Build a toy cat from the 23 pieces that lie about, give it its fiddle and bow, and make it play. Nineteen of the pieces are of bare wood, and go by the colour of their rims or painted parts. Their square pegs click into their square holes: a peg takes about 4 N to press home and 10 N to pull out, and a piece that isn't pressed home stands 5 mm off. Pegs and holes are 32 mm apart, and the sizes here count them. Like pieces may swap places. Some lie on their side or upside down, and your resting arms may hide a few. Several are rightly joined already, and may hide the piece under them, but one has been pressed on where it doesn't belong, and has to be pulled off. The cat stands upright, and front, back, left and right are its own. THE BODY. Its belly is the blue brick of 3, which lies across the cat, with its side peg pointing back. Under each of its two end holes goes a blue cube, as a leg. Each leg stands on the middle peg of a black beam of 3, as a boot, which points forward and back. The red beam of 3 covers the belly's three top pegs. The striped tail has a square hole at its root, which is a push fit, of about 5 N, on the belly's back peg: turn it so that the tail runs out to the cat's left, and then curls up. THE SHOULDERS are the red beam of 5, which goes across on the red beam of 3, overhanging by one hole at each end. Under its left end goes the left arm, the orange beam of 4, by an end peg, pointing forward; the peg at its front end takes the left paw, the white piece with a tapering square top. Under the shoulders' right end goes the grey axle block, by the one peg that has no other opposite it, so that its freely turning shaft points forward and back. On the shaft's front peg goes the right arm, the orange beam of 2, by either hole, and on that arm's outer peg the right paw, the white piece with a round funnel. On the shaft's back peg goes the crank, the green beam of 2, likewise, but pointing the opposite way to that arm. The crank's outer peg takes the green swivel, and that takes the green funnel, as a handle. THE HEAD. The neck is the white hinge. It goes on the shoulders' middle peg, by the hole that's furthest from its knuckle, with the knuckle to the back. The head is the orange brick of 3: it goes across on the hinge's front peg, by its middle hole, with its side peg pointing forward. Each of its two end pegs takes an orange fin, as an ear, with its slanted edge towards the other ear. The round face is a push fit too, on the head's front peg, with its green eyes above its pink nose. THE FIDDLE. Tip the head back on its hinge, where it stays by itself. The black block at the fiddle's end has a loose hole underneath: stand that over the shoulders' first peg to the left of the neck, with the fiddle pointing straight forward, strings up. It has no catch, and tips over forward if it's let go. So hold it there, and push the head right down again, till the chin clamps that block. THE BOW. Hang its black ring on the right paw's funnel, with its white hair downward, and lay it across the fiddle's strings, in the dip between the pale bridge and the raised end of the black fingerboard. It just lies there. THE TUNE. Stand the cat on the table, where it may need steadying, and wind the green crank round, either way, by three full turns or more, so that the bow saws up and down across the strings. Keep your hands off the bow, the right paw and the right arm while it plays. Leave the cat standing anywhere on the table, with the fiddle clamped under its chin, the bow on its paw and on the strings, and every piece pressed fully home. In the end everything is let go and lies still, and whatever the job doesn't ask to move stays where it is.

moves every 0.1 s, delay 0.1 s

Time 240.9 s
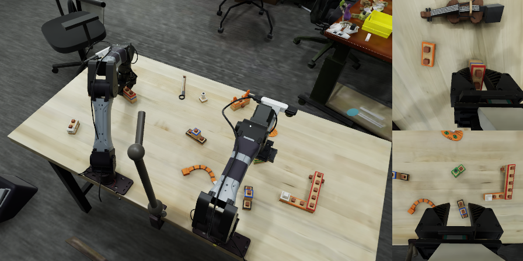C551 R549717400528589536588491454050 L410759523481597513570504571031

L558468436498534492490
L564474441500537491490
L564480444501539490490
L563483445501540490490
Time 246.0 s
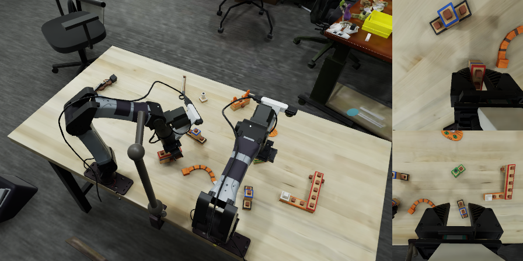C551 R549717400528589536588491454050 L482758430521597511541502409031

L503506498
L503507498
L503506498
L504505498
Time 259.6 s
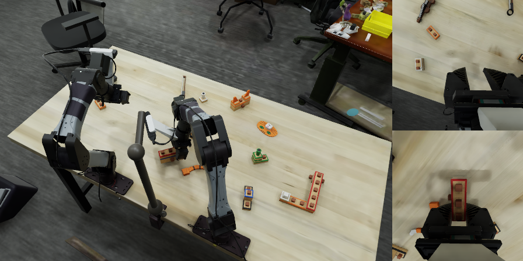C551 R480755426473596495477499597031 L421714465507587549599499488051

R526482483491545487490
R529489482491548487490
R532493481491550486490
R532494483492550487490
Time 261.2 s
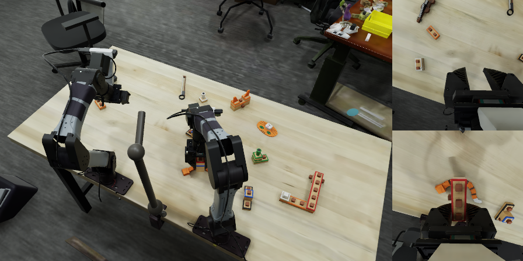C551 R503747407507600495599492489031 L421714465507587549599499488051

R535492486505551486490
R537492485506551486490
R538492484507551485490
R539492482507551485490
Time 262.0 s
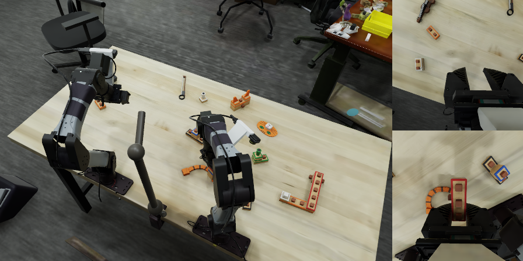C551 R516745399518598493549485414031 L421714465507587549599499488051

R541491471508543487490
R538491472507538487490
R533493476505531489490
R530493479503525490490
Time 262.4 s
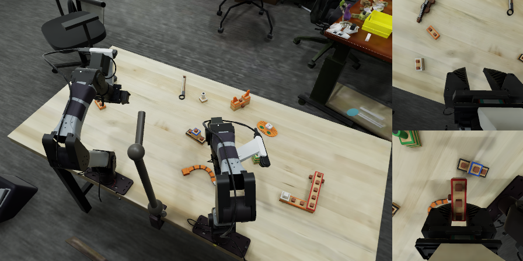C551 R525744392520598493509491401031 L421714465507587549599499488051

R526495485502519491490
R523496488501515491490
R520498490500511492490
R519498491499509492490
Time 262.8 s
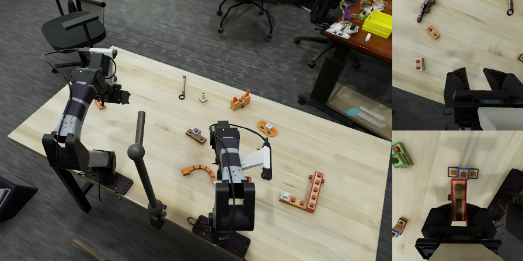C551 R529744389521597493488495401031 L421714465507587549599499488051

R517497493499506492490
R515496495499503492490
R514495496499502493490
R514495496499501493490
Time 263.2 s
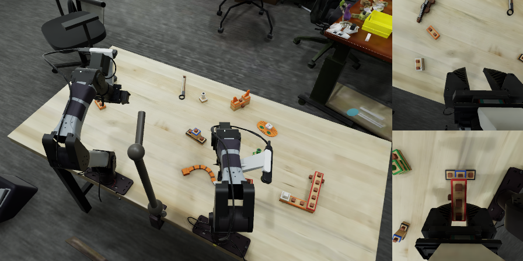C551 R530744388522597492484495401031 L421714465507587549599499488051

R513495497499501493490
R513495496499501493490
R513495496499501493490
R513495496498501493490
R514496496498501493490
R514496496498501493490
R513496496498501493490
R513496496498500493490
R513496496498500493490
R514496496498501493490
R514496496498501493490
R513496496498500493490
R513496496498500493490
R513496496498500493490
R514496496498500493490
R514496496498501493490
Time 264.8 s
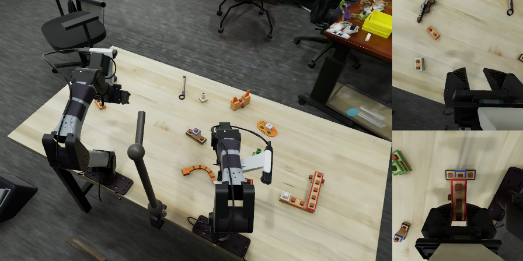C551 R530744388523597492483496401031 L421714465507587549599499488051

R512496496498500494490
R510496496498500495490
R510496496498500495490
R510497497498500495490
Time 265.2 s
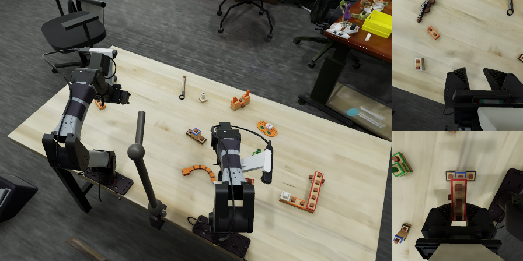C551 R531744388524597492483496402031 L421714465507587549599499488051

R510497497498500495490
R510497496498500495490
R510497496498501495490
R509497496498501495490
R509497497498500495490
R509497496498500495490
R509497496498500495490
R510500496498500495490
R511503495499500494490
R510505496499500494490
R510504499500500495490
R510502502501500495490
R509502503501500495490
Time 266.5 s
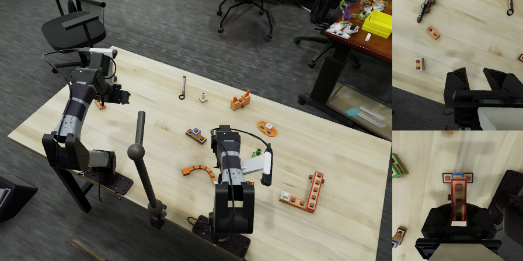C551 R531746386525596490483494402031 L421714465507587549599499488051

R509501502501500495490
R509499502501500495490
R509498502501500495490
R508498502501500496490
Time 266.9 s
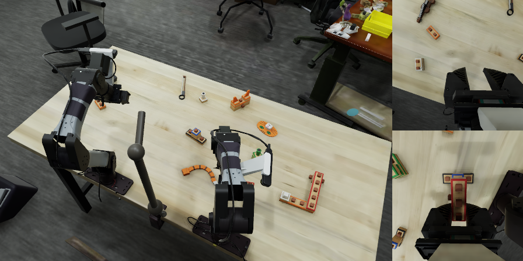C551 R532747386525596490483495402031 L421714465507587549599499488051

R508497502501500496490
R508498502501500496490
R508498502501500496490
R508497502501500496490
R508497502501500496490
R508497502501500496490
R508497501501500496490
R508498501500500496490
R507498501500500496490
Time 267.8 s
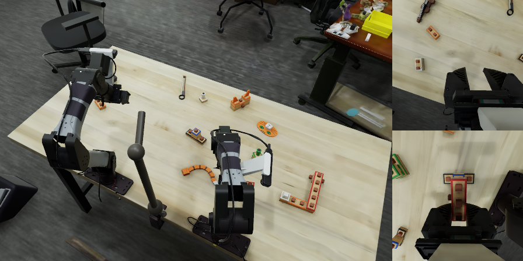C551 R532747386526596492483496402031 L421714465507587549599499488051

R507498501500500496490
R507498500500500496490
R506498500500500497490
R506498500500500497490
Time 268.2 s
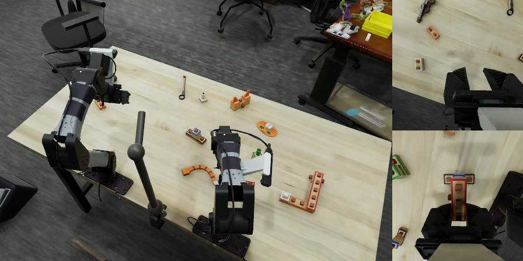C551 R532747387526596492483496402031 L421714465507587549599499488051

R506498500500500497490
R506498500500500497490
R506498500500500497490
R506498500500500497490
R505498500
R504499500
R502499500
hold
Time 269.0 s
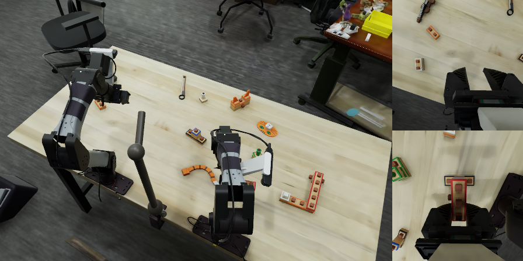C551 R533747386528596492483496402031 L421714465507587549599499488051

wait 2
R501501501499500499490
R501502501498500500490
R501503501497500500490
R501504501497499500490
R501505501496499500490
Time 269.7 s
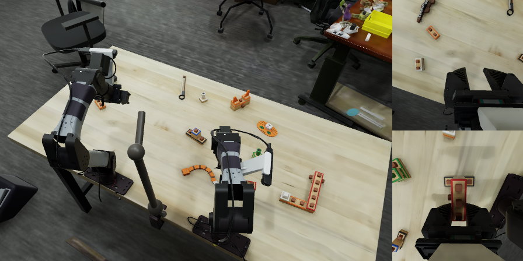C551 R534747386529595490482495402031 L421714465507587549599499488051

R500505501496499500490
R500506501495499500490
R500506501495499500490
R498506501496499501490
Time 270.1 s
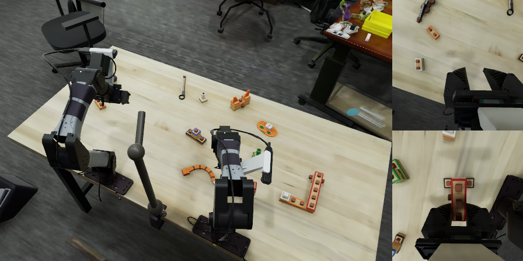C551 R535748387531594487483492402031 L421714465507587549599499488051

R495505501497499503490
R494505501498500504490
R493505501498500504490
R493505501498500504490
R493505501498500504490
R493505501498500504490
R493505501498500504490
R495499501498500503490
R497493501499500502490
R499488501499500501490
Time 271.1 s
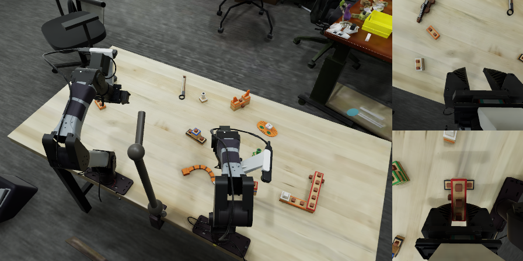C551 R535749387532594486483491402031 L421714465507587549599499488051

R500483500500500500490
R500486499
R499490497
R498495497500500501490
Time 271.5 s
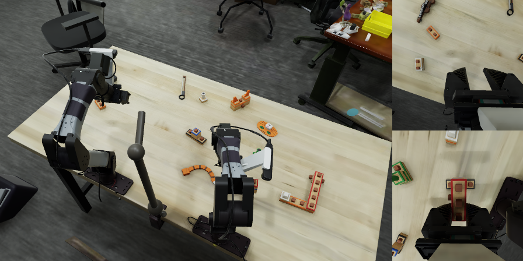C551 R536746387532594487483492402031 L421714465507587549599499488051

R496497498502500502490
R495499499503500503490
R493502499503500504490
R493504498502500504490
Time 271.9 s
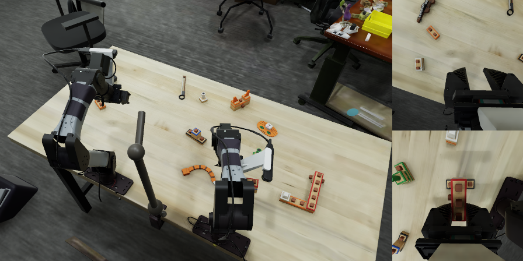C551 R536745387532594490483495402031 L421714465507587549599499488051

R492505499501500504490
R493504500501500504490
R493503501501500504490
R494502501501500504490
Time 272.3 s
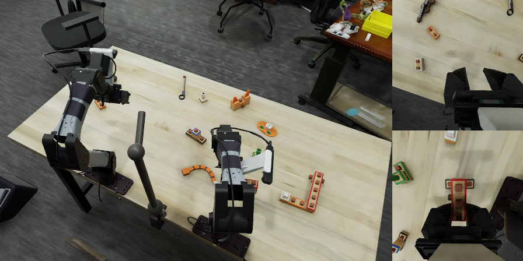C551 R535745386532594491483496402031 L421714465507587549599499488051

R494502501500500503490
R494502501500500503490
R494502500500500503490
R494502500500500503490
R494502500500500503490
R495502500500500503490
R495502500500500503490
R495502500500500503490
R494502500500500503490
R494502500500500503490
R494502500500500503490
R495502500500500503490
R495502500500500503490
R495502500
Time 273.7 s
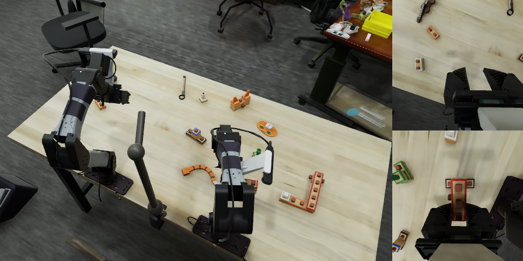C551 R535745387531595491483496402031 L421714465507587549599499488051

R495502500
R496502500
R496502500
R496501501
R496501501
R496501501
R496501501
R496501501
R496502501
R496503501
R496503501
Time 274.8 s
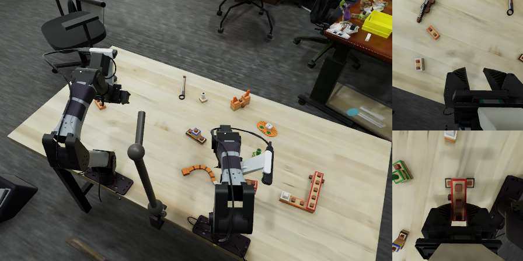C551 R535746387530595491483497402031 L421714465507587549599499488051

R497504500
R497503500
R497502500
R497501500
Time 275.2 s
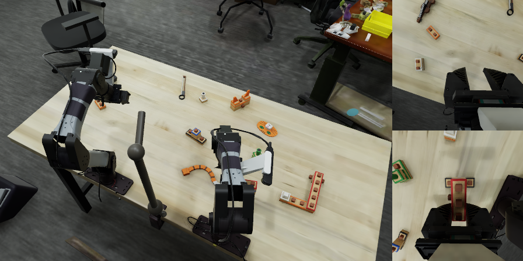C551 R534746387530595491483496402031 L421714465507587549599499488051

R497501500
R497501500
R497501500
R497501500
R498501500
R498501500
hold
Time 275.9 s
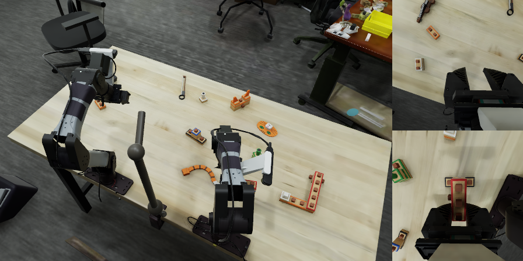C551 R534746387529595491482496402031 L421714465507587549599499488051

hold
R499502500499500500490
R498503500498500500490
R498504500497500500490
R498505500496500500490
R499506500496500500490
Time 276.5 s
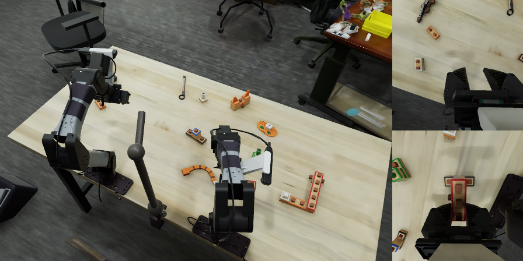C551 R533747387529595489483494402031 L421714465507587549599499488051

R499506501496500500490
R500506500496500500490
R500506500495500500490
R500504500497500500490
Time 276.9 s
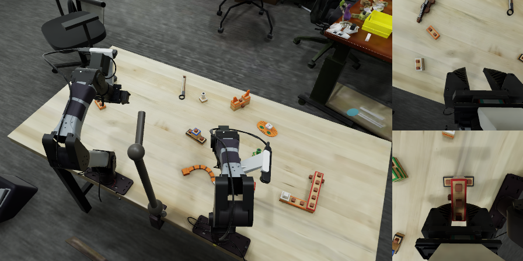C551 R533749387529595485483490402031 L421714465507587549599499488051

R500503500
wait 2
R497503500501500502490
R494506500503500503490
R491509500505500505490
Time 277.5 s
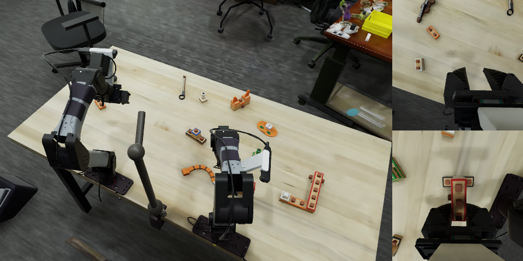C551 R533750387529594485483490402031 L421714465507587549599499488051

R488511500506500507490
R484513501504500510490
R480513501501500512490
R478514501500500513490
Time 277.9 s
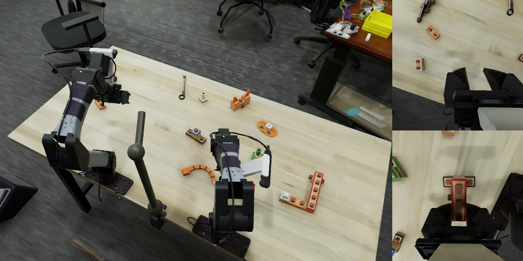C551 R533751386528595490482495402031 L421714465507587549599499488051

R475516501499500515490
R475516501499500514490
R475516501499500514490
R475516501499500514490
R476516501499500514490
R476516501499500514490
R475516501499500514490
R475516500499500514490
R476516500499500514490
R476516500499500514490
R475516500499500514490
R484511500499499510490
R492507500498499505490
R497504500498499502490
R502501500498499499490
R502491500
R501481500
R497466510503492499490
R494454519506484498490
R484455539511473498490
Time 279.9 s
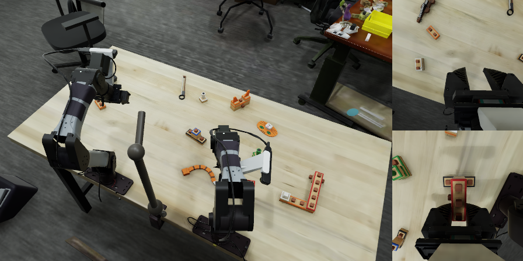C551 R532746389528596493485497401031 L421714465507587549599499488051

R478460554514466497490
R473470568514462496490
R470478579515460495490
R466484587512460495490
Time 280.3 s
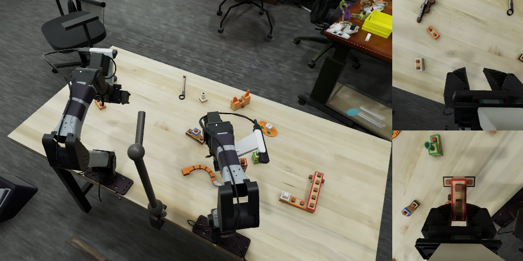C551 R524736402527595513518509402031 L421714465507587549599499488051

R463485591509460495490
R460485594503462495490
R458486594498462495490
R460487587495467495490
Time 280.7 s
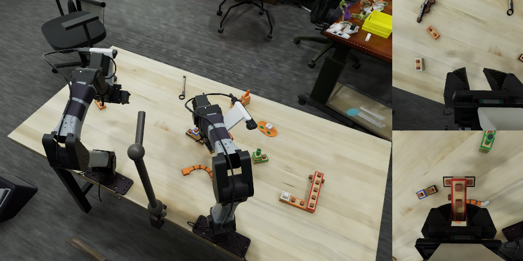C551 R511734430524594523556506418031 L421714465507587549599499488051

R463490578493471495490
R470497559492477496490
R476504545492482496490
R486514524494488497490
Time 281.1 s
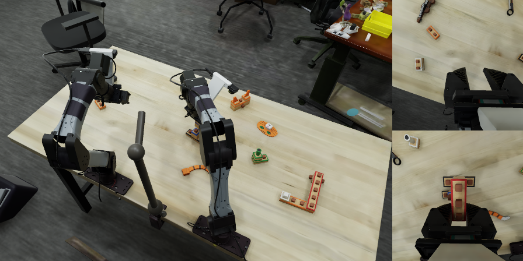C551 R501734454521595523574500433031 L421714465507587549599499488051

R493520512496493498490
R497518505498496499490
R498517506500497500490
R497516509501497500490
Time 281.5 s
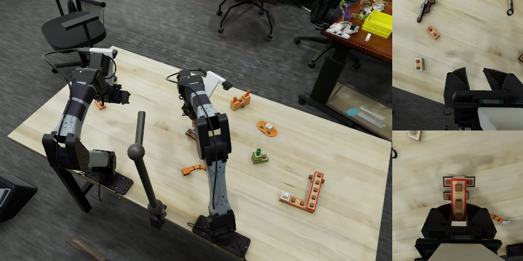C551 R500740454522596519577495436031 L421714465507587549599499488051

R497514510502498501490
R497509511503498501490
R497506511503498501490
R497503510503498501490
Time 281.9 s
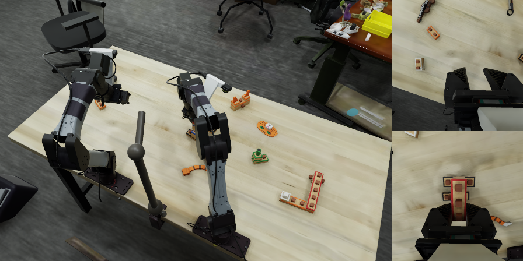C551 R499743455522596518577494437031 L421714465507587549599499488051

R498502509
R498502508
R498502508
R498501508
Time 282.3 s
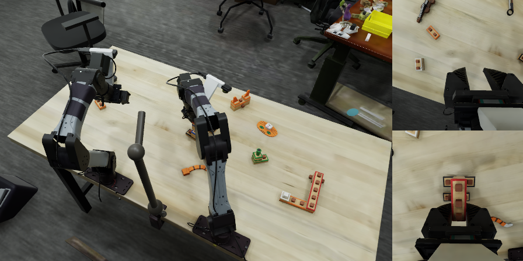C551 R499743455522596519578495437031 L421714465507587549599499488051

R498501508
R498501508
R498501508
R498501508
R499501507
R499501505
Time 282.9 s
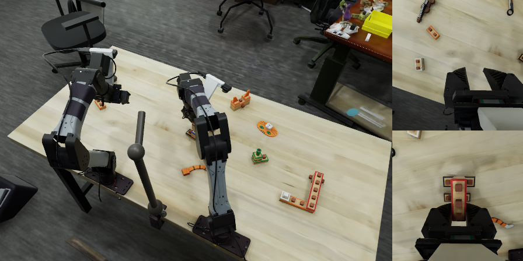C551 R499743456521596520578496438031 L421714465507587549599499488051

R500500503
R500500502
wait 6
R500502502
R500503502
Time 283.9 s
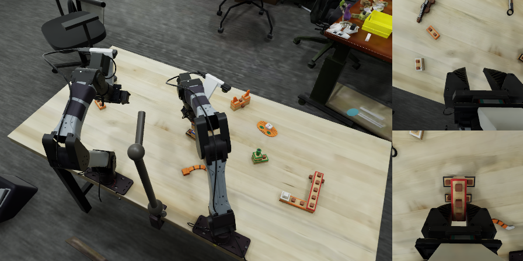C551 R499744457521596521579496438031 L421714465507587549599499488051

R499504502500500499490
R499505502
R500505502
R500505502
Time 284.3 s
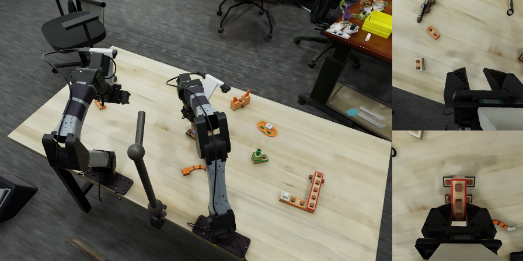C551 R498745457521596521579496438031 L421714465507587549599499488051

R499504501
R499505501
R500505500
R500505498
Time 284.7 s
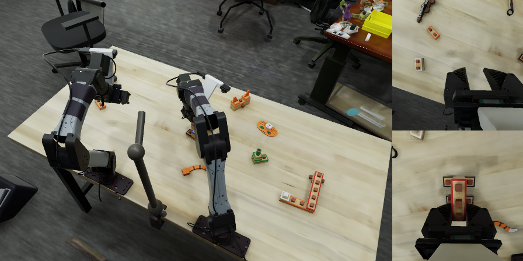C551 R498746458521595522579497438031 L421714465507587549599499488051

R500504497
R500503497
R500502498
R500502498
R500502498
R500502498
R500502498
R500502498
R501502498
R501501498
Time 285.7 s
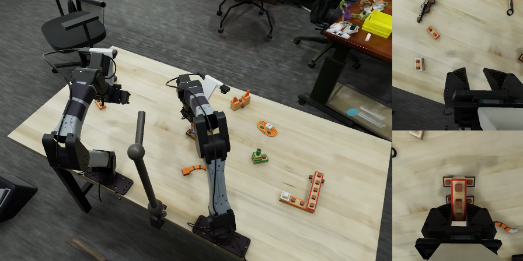C551 R498747458521596521579496438031 L421714465507587549599499488051

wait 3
R502500500499501499490
R502501500
R502502500
R502501500
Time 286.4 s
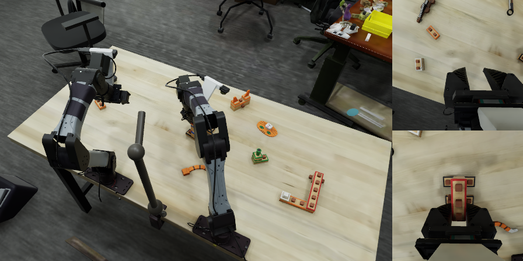C551 R498748457521596520579495439031 L421714465507587549599499488051

R502501500
R502502500499501499490
R502504500
R502505500
R502502501
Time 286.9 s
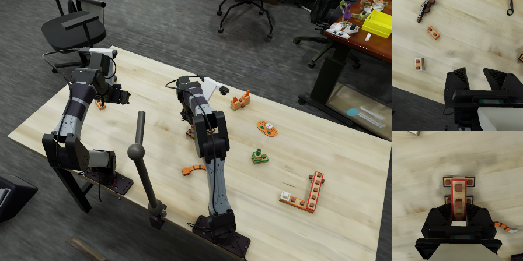C551 R498749457522596519579494439031 L421714465507587549599499488051

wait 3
R501506497498501499490
R501511494496501499490
R502517491494501499490
R502523487492501499490
R502529482489500499490
